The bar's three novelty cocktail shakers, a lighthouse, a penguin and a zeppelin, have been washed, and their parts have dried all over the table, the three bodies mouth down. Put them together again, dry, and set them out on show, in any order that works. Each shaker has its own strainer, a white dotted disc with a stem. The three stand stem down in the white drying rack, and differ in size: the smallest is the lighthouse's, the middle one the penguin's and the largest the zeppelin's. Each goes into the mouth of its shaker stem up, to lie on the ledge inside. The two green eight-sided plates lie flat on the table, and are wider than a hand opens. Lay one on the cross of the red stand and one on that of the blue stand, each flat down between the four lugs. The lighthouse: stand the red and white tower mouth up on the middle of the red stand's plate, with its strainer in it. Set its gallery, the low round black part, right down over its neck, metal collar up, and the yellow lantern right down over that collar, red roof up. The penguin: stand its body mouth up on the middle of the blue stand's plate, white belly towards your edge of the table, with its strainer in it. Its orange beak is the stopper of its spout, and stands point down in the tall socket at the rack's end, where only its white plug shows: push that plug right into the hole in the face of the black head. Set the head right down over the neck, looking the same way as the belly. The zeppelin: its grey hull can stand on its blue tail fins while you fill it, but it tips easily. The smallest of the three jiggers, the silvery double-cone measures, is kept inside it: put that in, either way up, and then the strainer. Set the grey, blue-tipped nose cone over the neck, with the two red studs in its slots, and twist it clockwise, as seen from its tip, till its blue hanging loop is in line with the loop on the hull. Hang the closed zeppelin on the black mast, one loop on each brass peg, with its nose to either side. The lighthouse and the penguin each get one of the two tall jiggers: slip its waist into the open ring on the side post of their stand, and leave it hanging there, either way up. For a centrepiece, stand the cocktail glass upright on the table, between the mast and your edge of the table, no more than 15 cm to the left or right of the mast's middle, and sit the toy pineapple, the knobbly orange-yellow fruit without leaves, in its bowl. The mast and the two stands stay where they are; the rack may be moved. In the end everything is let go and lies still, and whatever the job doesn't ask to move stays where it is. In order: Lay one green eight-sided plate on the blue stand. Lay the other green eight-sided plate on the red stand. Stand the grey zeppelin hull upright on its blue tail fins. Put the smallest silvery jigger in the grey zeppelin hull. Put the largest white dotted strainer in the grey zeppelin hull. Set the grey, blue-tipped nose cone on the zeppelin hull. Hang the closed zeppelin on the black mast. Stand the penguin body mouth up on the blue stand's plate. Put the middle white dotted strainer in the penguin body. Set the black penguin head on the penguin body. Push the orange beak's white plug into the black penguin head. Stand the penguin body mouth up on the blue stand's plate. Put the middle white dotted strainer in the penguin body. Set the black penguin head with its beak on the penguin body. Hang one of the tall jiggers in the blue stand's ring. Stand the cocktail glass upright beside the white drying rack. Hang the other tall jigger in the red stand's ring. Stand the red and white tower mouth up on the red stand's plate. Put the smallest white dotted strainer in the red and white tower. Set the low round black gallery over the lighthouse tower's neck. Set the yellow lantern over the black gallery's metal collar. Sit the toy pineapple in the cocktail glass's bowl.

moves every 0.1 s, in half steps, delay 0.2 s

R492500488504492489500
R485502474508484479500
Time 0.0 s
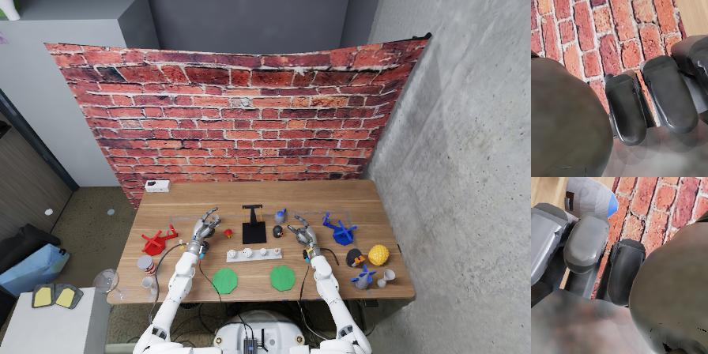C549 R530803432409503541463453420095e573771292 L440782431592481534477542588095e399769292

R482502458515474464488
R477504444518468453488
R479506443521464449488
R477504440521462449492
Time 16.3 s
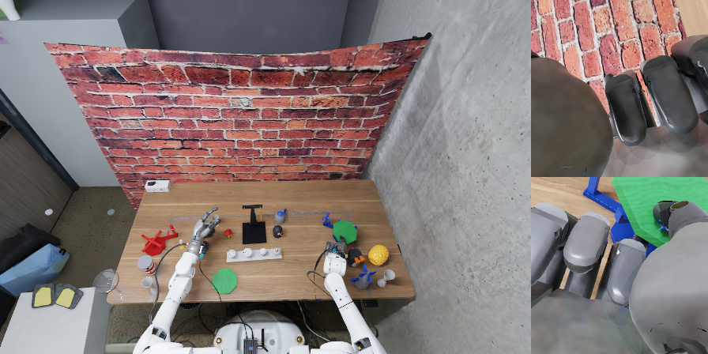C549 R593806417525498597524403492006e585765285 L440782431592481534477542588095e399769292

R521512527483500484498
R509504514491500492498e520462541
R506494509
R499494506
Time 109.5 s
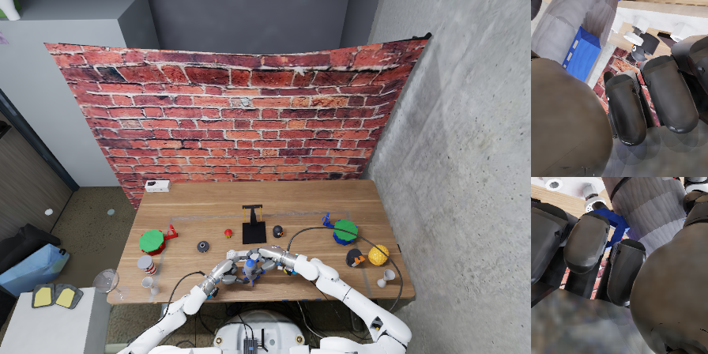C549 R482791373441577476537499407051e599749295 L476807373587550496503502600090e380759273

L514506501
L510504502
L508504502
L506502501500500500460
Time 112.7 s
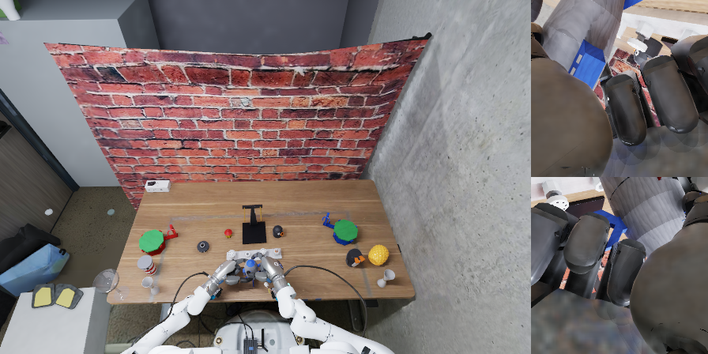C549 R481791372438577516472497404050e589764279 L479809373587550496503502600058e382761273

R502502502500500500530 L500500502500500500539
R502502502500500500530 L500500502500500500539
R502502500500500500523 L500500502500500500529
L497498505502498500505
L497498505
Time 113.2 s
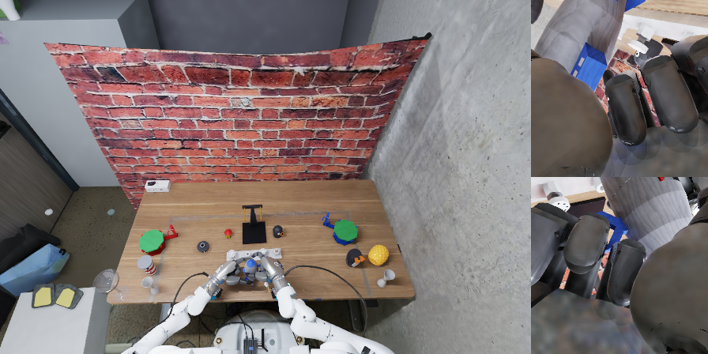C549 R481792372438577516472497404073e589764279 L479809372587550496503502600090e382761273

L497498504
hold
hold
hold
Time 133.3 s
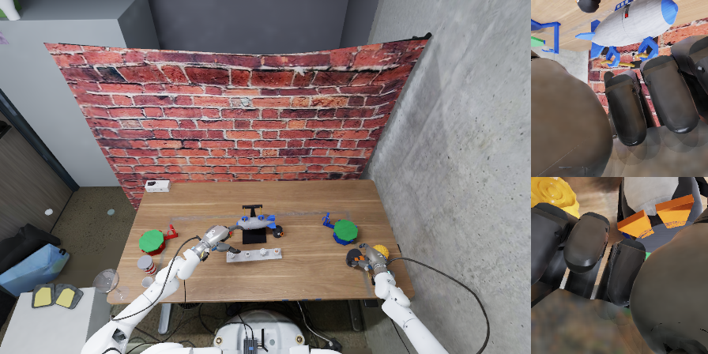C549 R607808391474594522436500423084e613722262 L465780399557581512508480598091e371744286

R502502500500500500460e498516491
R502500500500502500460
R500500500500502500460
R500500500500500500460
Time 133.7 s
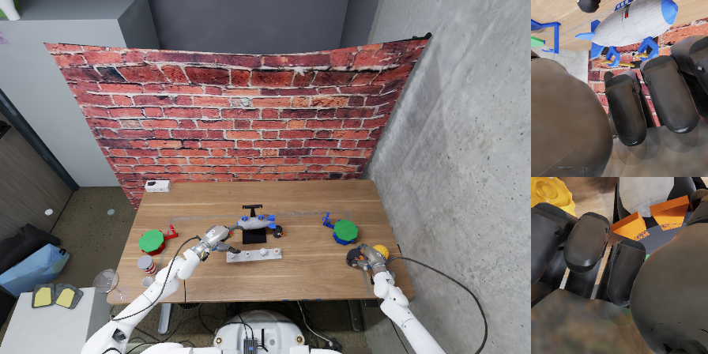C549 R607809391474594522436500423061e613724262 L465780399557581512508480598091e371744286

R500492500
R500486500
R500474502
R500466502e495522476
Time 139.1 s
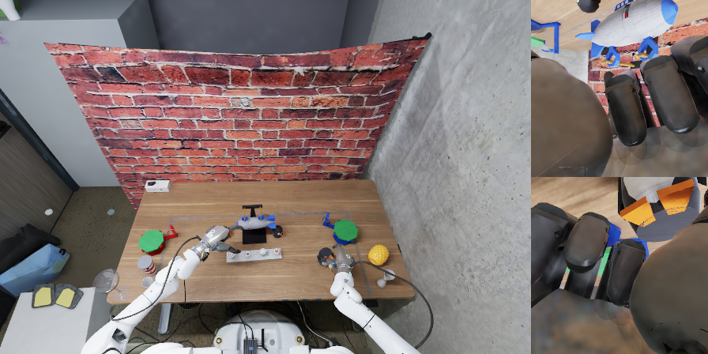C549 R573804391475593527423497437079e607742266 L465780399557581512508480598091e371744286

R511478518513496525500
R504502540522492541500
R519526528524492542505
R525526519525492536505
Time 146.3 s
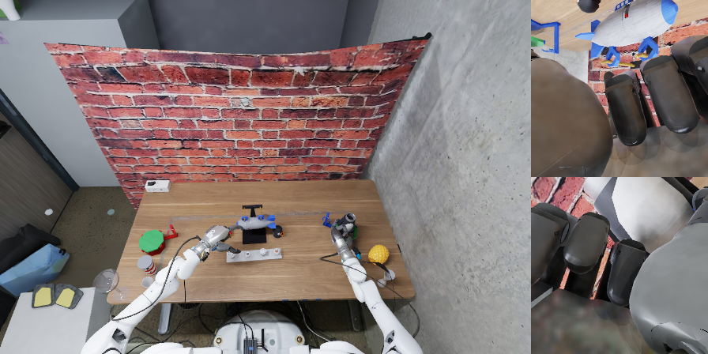C549 R601798427562481576578505437065e602749284 L465780399557581512508480598091e371744286

R505502503
R498494502
hold
hold
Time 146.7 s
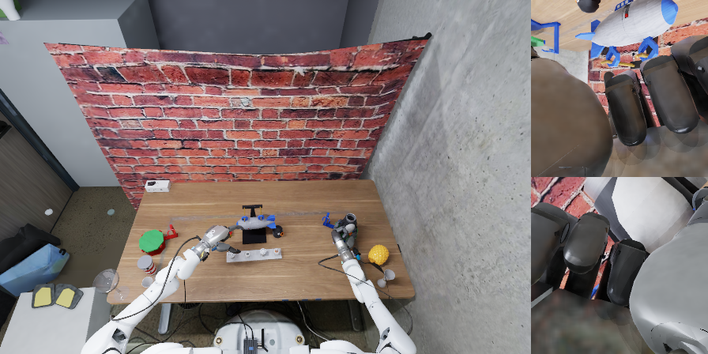C549 R603799428561474575577499436065e600752286 L465780399557581512508480598091e371744286

hold
R498506502504498499490
R498512502507498497490
R500514498
R502512498
R502510500504500499490
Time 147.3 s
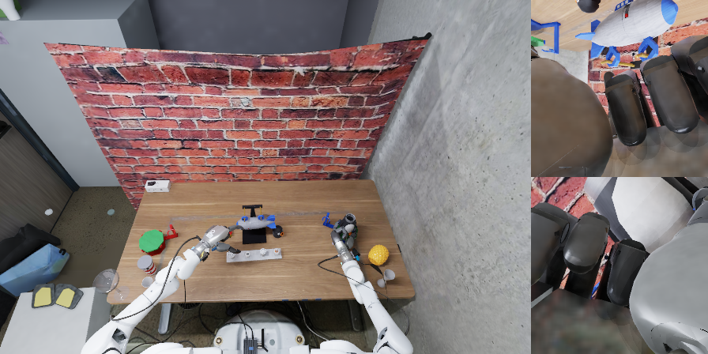C549 R603800428560471574578500437065e598753287 L465780399557581512508480598091e371744286

R500512500
R500512500
R500506500
R500506500
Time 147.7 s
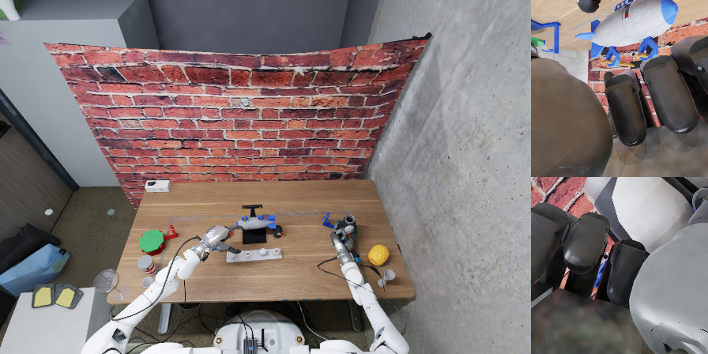C549 R603803428560469574578501437065e596755288 L465780399557581512508480598091e371744286

R500508500
R500504500502500500527
R500502500500500500527
R500502500500500500521
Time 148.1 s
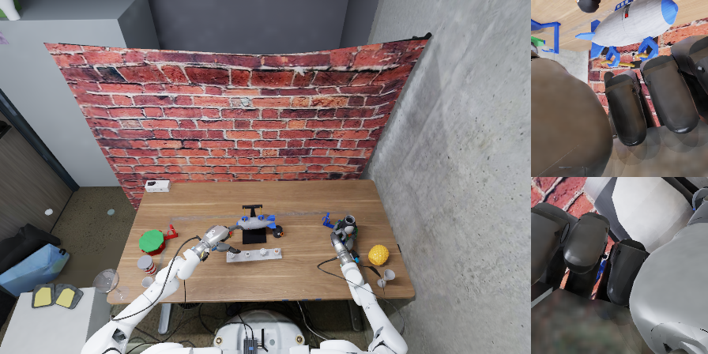C549 R603803428560468574578501437065e596756288 L465780399557581512508480598091e371744286

hold
hold
hold
hold
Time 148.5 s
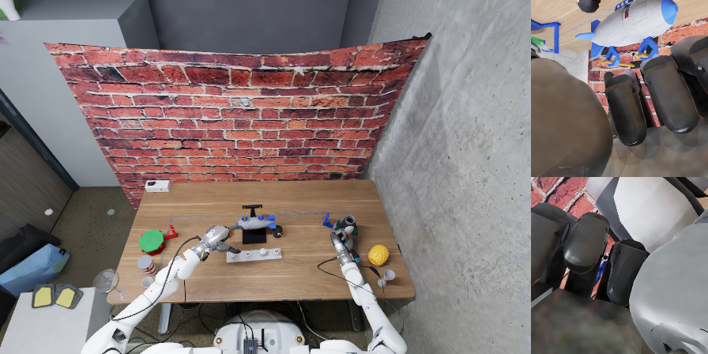C549 R603803428560468574578501437086e596756288 L465780399557581512508480598091e371744286

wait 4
R493496493 L494516501496496497495
R487490483 L487534503493492494495
R479482471 L474564505487484491487
R473474464 L464582505486480491489
R464474466 L459592502484478491486
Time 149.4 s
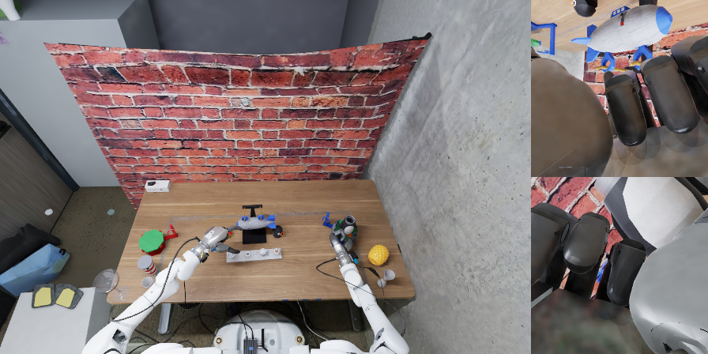C549 R601802426560468574578501437086e597755286 L463784399559580512504482598085e371745285

R460478467496498499500 L459592500484478491490
R445484479493492503500 L458592497485476493494
R429486488491488504500 L456590497485476493500
R409492496487484505500 L466572495487482493500
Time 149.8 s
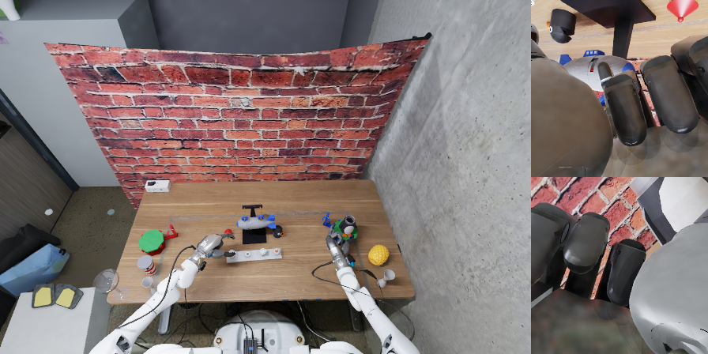C549 R592797420559470575579500439086e602749281 L454803401562577514486494599064e374751281

R394494501482480507500 L475556495491486496500
R385492505482478507500 L488528498496492497500
R383490505482476507500 L496512497
R382490500480476506500
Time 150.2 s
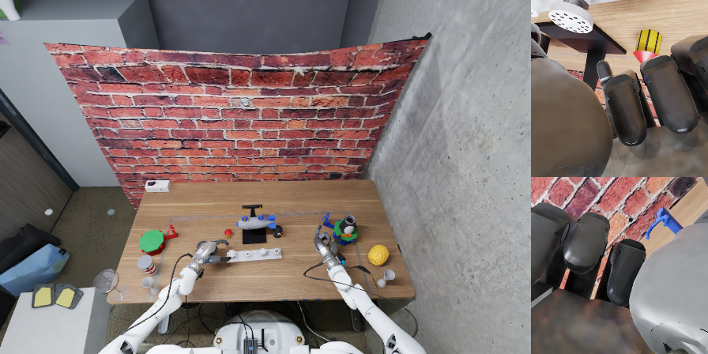C549 R572796419549482585586497449086e605746281 L448814400562577515476500597062e376754278

R384486497480474506500
R384480491482472507500
R387480485481472504500
R387476475481472502500e504480531
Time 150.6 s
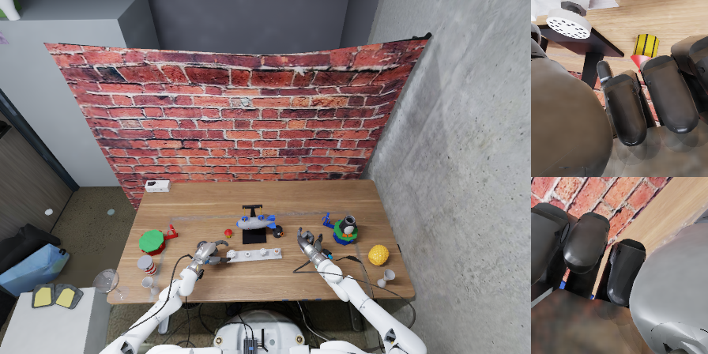C549 R549796418533497594594495467086e605743285 L448814400563576515476500597062e376754278

R390470471481470502500
R393468462482468500500
R399462457484468501500
R404458448484466499500
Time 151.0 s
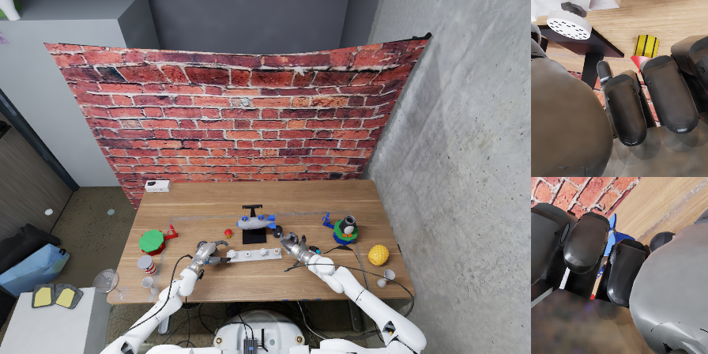C549 R526792412512513598599493488086e605740291 L448814400563576515475501597062e376754278

R410458441484466497500
R417454434486466497500
R421452429486466497500
R430450424489466494500
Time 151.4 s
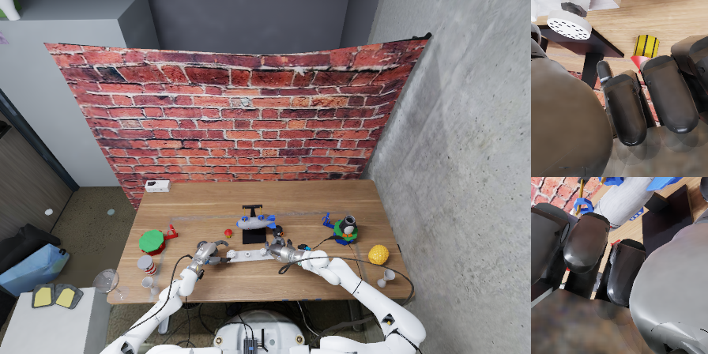C549 R508785399489525596599493514086e605737297 L448814400563576515475501597062e376754278

R434446421491466494500
R450456433493472496500
R465466450495480497500
R485484474498490498500
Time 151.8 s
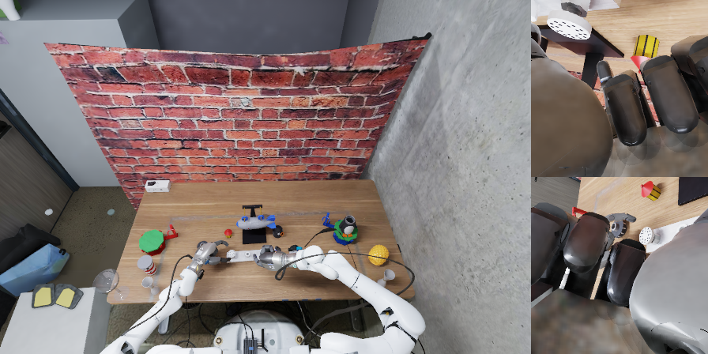C549 R495776384468533589593492536086e605734302 L448814400563576515475501597062e376754278

R493492493
hold
hold
L510512502
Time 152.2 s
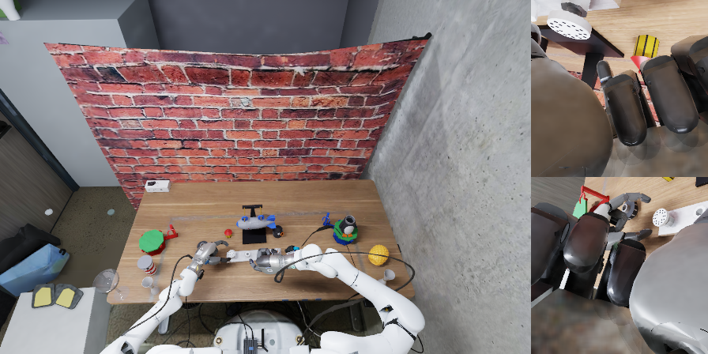C549 R493774380465534587591491540086e605732303 L448814400563576515475501597062e377755278

L520526504
L522526502
L518520504
L511512504
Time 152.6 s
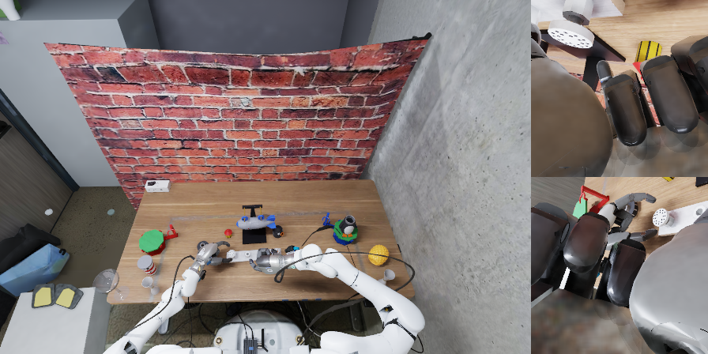C549 R493774380465534587591491540086e605732303 L451818400563576515475501597062e378757279

L508510502
L504504501500500500460
L502500502500500500460
L502500502500500502467
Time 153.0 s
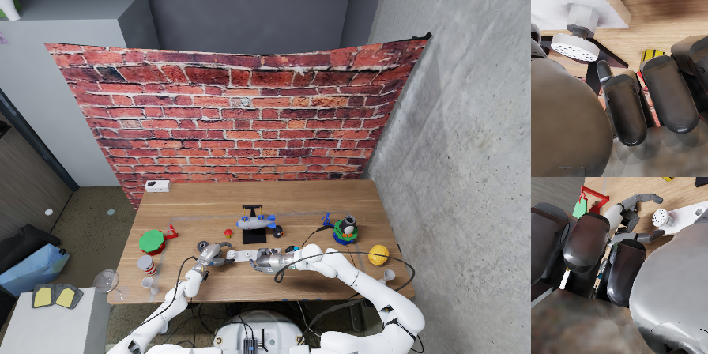C549 R493774381465534587591491540086e605732303 L453820401563576515475501597049e380758280

L502500500500500502468
L502500500500500500468
L500492500
L500486500
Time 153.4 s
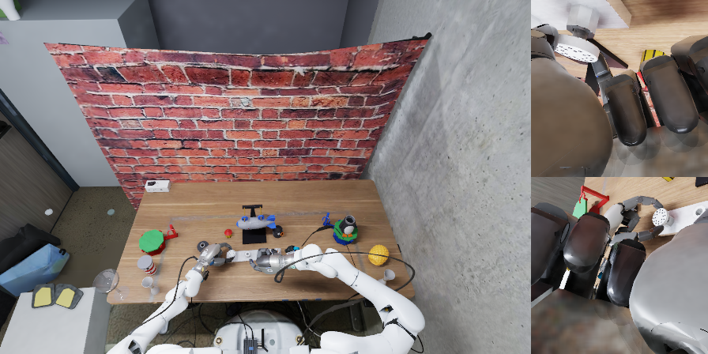C549 R493774380465534587591491540086e605732303 L453820401563576516475501597036e380758280

L500470500
L500460500
L500454500
L500454500
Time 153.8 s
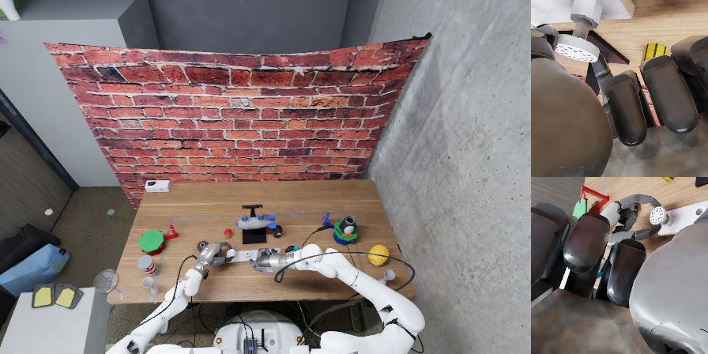C549 R493774380465534587591491540086e605732303 L453815401563576515475501597036e379757279

L500470500
L500488498
hold
hold
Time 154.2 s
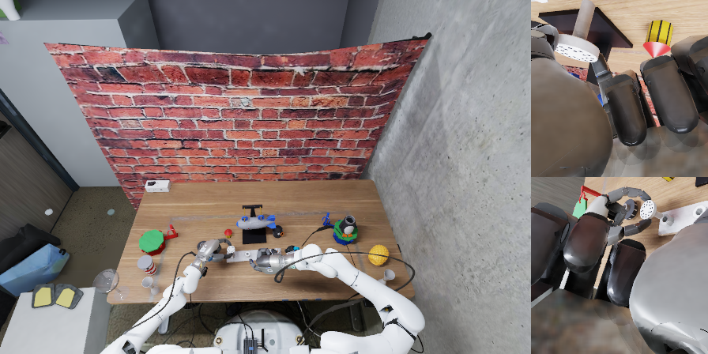C549 R493774380465534587591491540086e605732303 L453809401563576516475501597036e377755279

hold
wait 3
R503464476501496496460 L512490500495500495490
R503428454499494494460 L526478501490500490490
R513462466502500498476 L545458501484502480490
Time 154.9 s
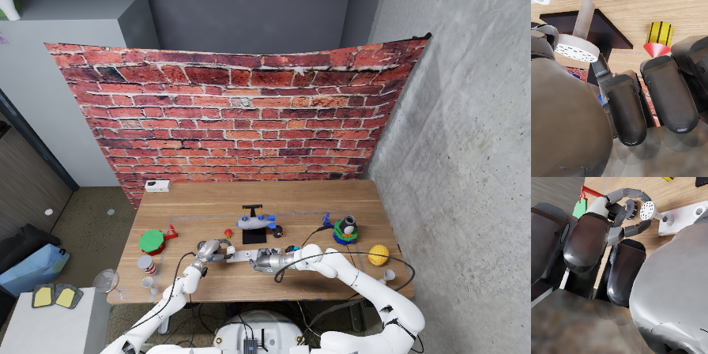C549 R493773378464536586591491541063e606731302 L453810400564576514475503597036e377755279

R524520484505506503491 L555446499479504475490
R521540486 L558440497477504473490
R507520487 L556438495479504475490
Re495524495 L555436491477506475490
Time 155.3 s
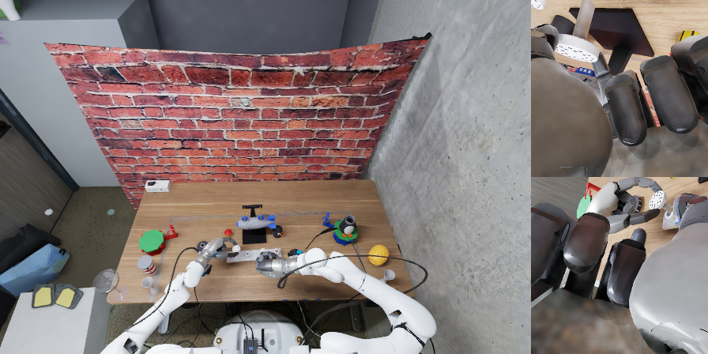C549 R496771373465535587591490540036e609726298 L463801399575566501479522595036e378756282

Re493528494 L553434488477508475490
L552432486478510477490
L551432482476510477490
L549430479476512477490
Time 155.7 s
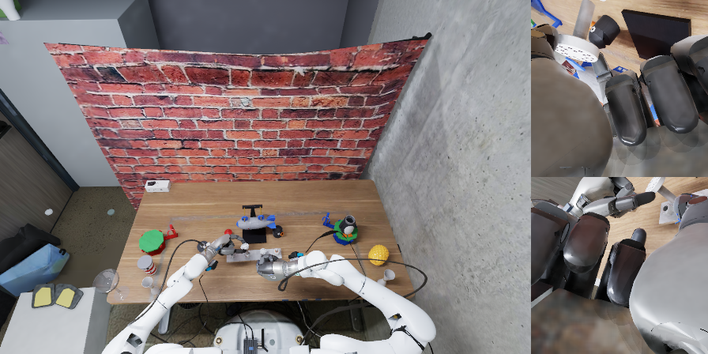C549 R496771372465534587591490541036e609728297 L474790395585551486489543590036e380757286

L546430477478512477490
Re493526496 L544428474478514477490
Re491528494 L542428472476514477490
L533440478483512484490
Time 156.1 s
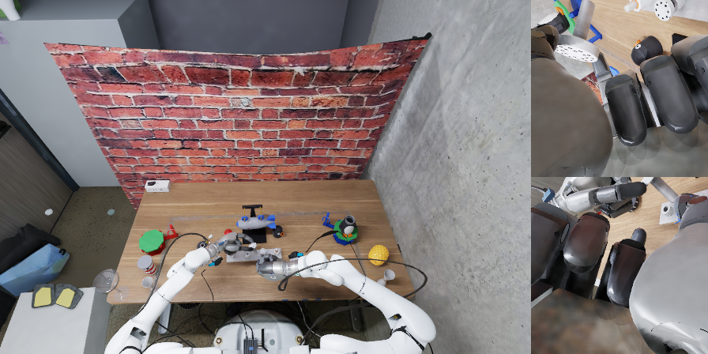C549 R496771373465535587591490540036e608729297 L484777389590532470506560580036e382757291

L524452482488510487490
L512474492493504493490
L504490501
L502496502
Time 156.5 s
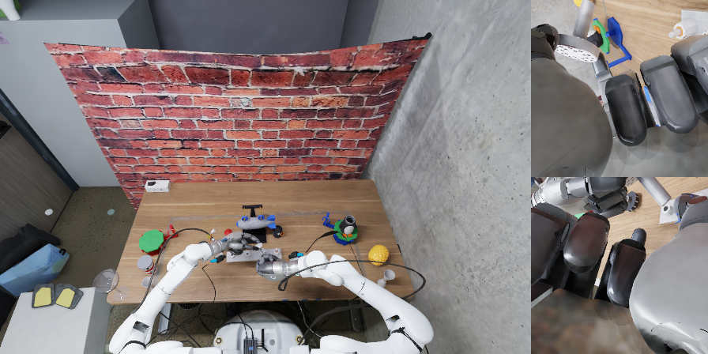C549 R496771372465534587591491540036e608731296 L488769385590520461517566573036e383757295

L502496502
L502496502
L502496502
hold
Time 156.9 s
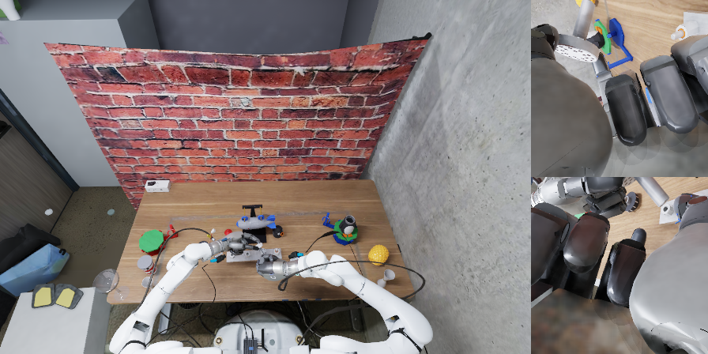C549 R496771373465534587591490540036e608732296 L488768385590520461517567573036e384757295

hold
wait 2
R496506511
R491510523500502502500
R489510522
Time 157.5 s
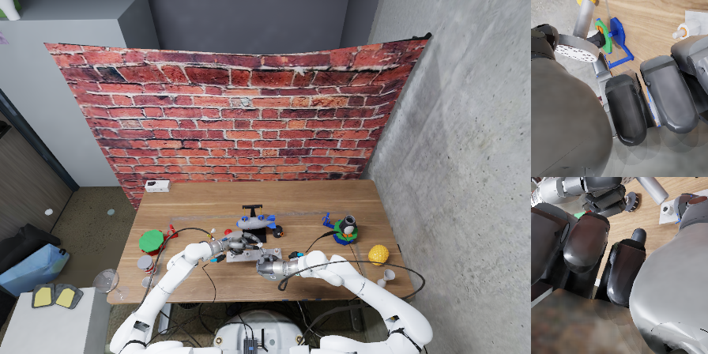C549 R496771374465534587591490540036e607733297 L489768385590520461517567573036e384757295

R491508514
R492506511
R494506511
R493504513
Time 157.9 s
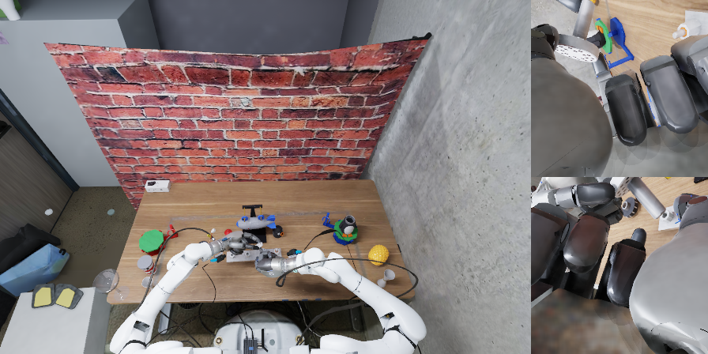C549 R494773377466534587592491539036e605736299 L489768385590519461517567573036e384757295

R493504513
R494504509
R494504507
R497502504500500500465
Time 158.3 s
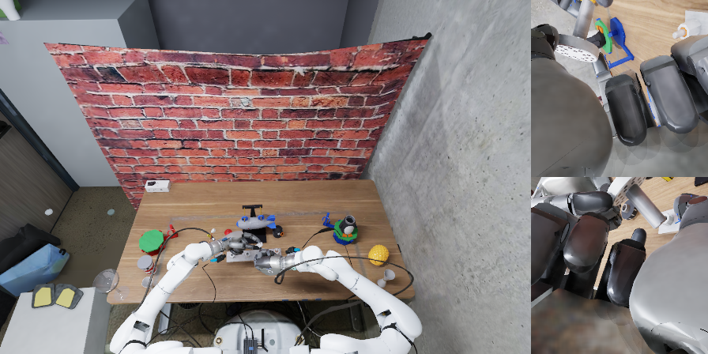C549 R493774380466534587592491539036e603737301 L489768385590519461517567573036e384757295

R498500502500500500465
R498500500500500500495
R498500500500500500495
R500500500500500500495
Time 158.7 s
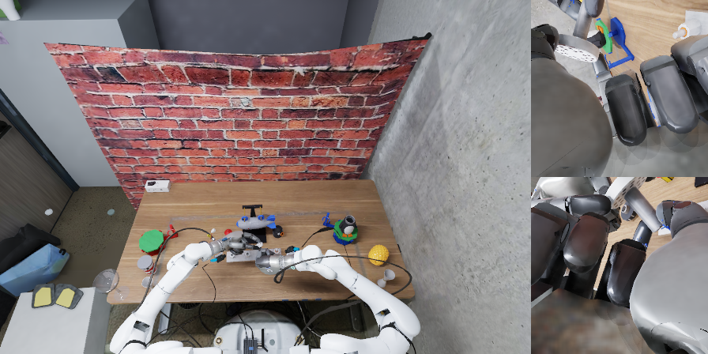C549 R493774380466534588592491539009e603738302 L489768385590519461517566573036e384757295

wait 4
L500502500500500500528
L500502500500500500528
L500502500500500500520
hold
hold
hold
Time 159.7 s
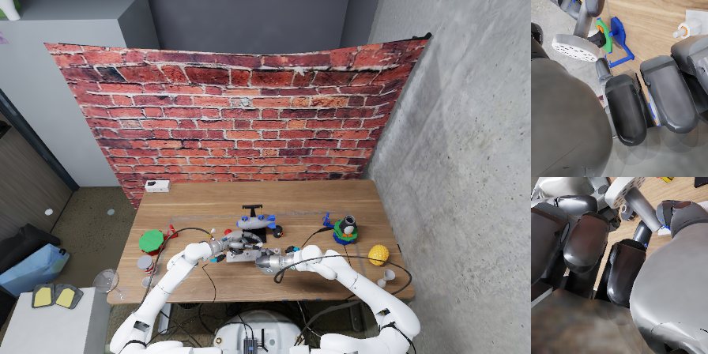C549 R493774380466534588592491539009e603738302 L489768386590519461517566573058e384757295

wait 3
L494494507
L487486516
L476474528
L466468536
L464464536
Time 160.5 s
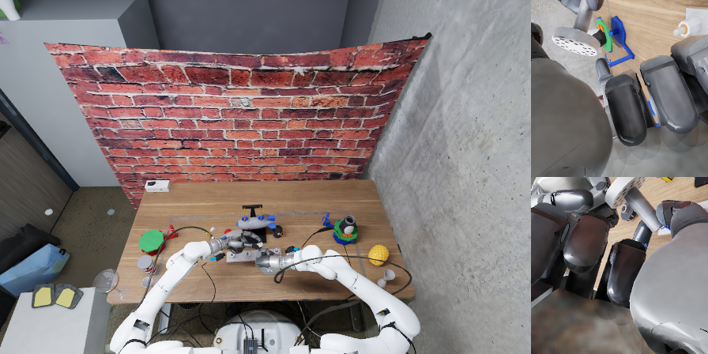C549 R493774380466534588592491539009e603738302 L487766388590519461518567572058e383756297

L467462530498500498500
R513502517493510507495 L481450502493504484500
R528502534487522512495 L492440478487506473500
R555504562480538518495 L503434454481510463500
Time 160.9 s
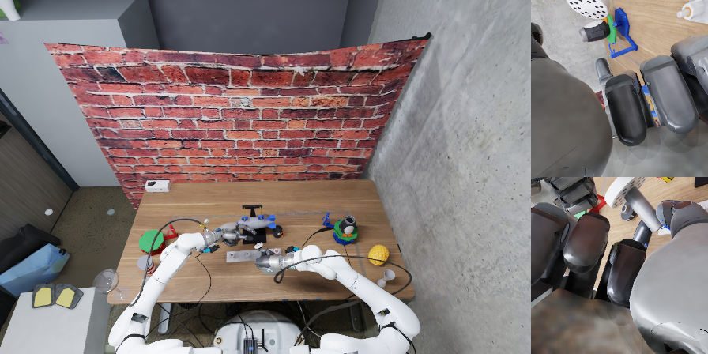C549 R493774381467536587592494538009e603738301 L481758392590514459522567571058e383754299

R570504578472548527495 L508432440478510457500
R584504587471554531495 L507432434476510456500
R585502583471554531495 L506434430476512456500
R587502575473552531495 L504432429476514458500
